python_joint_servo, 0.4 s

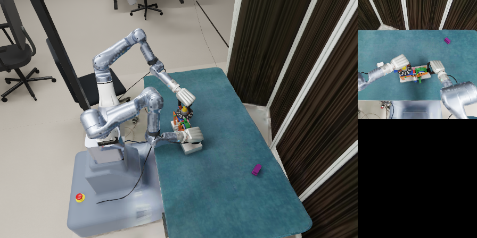R joints 108 -90 -43 -108 -9 76 31, 426 -97 140, -13 69 -71, 98 18 0, 0, tips -16 102 94, -37 108 127, -34 77 77, -48 82 64, -65 80 58. L joints -74 -62 -2 -96 69 30 12, 432 81 171, -11 -9 -99, 61 -79 1, 46, tips -4 94 123, 12 129 148, 13 82 72, 32 78 72, 49 80 66. Camera 225 -829 1142, 12 65 -75, 98 -19 -1
right.servo_j([1.882, -1.570, -0.755, -1.889, -0.165, 1.329, 0.548])
right.gripper.move(0.000)
right.move_thumb(-0.016, 0.102, 0.094)
right.move_index(-0.037, 0.108, 0.127)
right.move_middle(-0.034, 0.077, 0.077)
right.move_ring(-0.048, 0.082, 0.064)
right.move_little(-0.065, 0.080, 0.058)
left.servo_j([-1.299, -1.081, -0.043, -1.681, 1.200, 0.532, 0.216])
left.gripper.move(0.046)
left.move_thumb(-0.004, 0.094, 0.123)
left.move_index(0.012, 0.129, 0.148)
left.move_middle(0.013, 0.082, 0.072)
left.move_ring(0.032, 0.078, 0.072)
left.move_little(0.049, 0.080, 0.066)

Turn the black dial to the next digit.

right.move_middle(-0.034, 0.078, 0.077)
left.servo_j([-1.512, -1.126, 0.074, -1.923, 0.386, 0.847, 0.628])
left.gripper.move(0.037)
